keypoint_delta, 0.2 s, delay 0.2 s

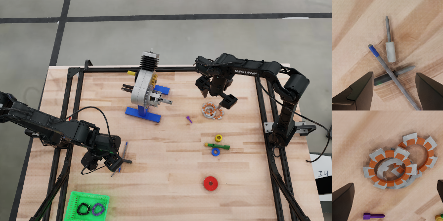R 180 985 444, -5 98 -20, 70 -11 -71, 78. L -247 982 190, 23 95 -22, -70 32 64, 39. Camera 1053, -2 92 38, 100 3 0

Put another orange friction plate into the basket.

R496533494491499500500500496 L500500500500500501500500500
